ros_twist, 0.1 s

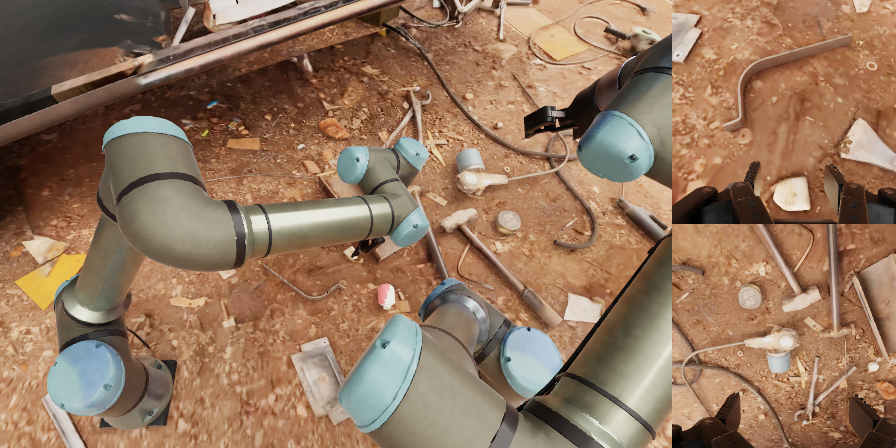R 369 -460 426, 46 0 -89, 2 100 1, 88. L 333 -94 71, -24 41 -88, 86 50 0, 56. Camera -126 -39 936, 52 -2 -86, -3 -100 0

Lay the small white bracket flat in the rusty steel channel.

right_twist: {linear: {x: 0.000, y: 0.000, z: 0.000}, angular: {x: 0.00, y: 0.00, z: 0.00}}
right_gripper: {position: 0.088}
left_twist: {linear: {x: 0.003, y: -0.005, z: -0.005}, angular: {x: -0.12, y: 0.06, z: -0.24}}
left_gripper: {position: 0.056}
